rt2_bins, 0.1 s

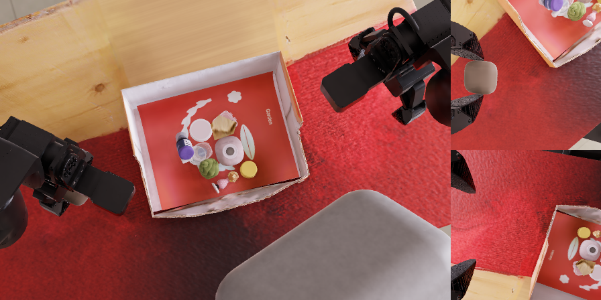R 344 -255 190, 0 0 -100, 97 24 0, 92. L 357 252 132, -6 4 -100, -71 70 7, 50. Camera 152 61 1158, 18 -6 -98, -32 -95 0

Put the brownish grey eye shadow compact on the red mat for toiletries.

0 128 128 128 128 128 128 0 127 134 107 127 128 128 198
